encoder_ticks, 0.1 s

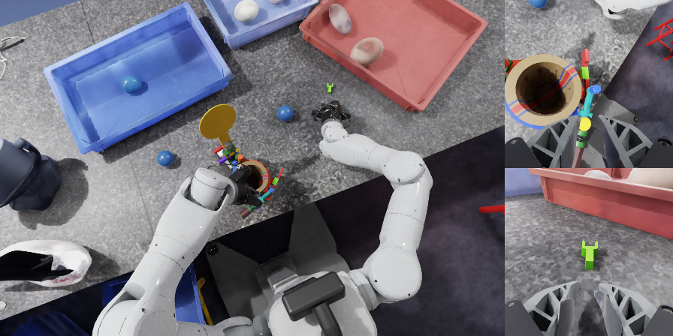R joints -13 -42 -34 -70 123 -24 -38, 595 -453 25, 75 -45 -49, -52 -86 0, 23. L joints 120 66 -123 -111 -131 37 -25, 346 1 282, -3 -48 -87, -81 -50 30, 17. Camera 191 77 1257, 22 -10 -97, -41 -91 0
1895,1567,1659,1255,3452,1776,1615,23,3409,2798,648,790,553,2473,1765,17

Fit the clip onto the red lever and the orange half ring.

1891,1562,1662,1267,3457,1781,1621,21,3409,2798,648,790,553,2473,1765,18
